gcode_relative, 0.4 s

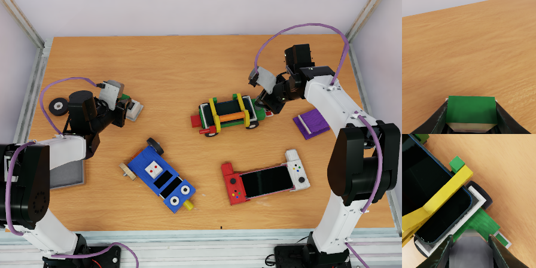R 451 -194 89, 27 42 -87, 83 -55 0, 30. L 461 230 79, 80 -36 -47, -41 -91 0, 34. Camera 0 -3 863, 40 -1 -92, -1 -100 1

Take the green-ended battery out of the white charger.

T1 G91 G1 X-10.5 Y1.0 Z6.2 A-1.5 B-0.6 C-3.7 S15.5
T2 G91 G1 X-1.5 Y0.0 Z26.7 A0.0 B0.5 C0.0 S18.5
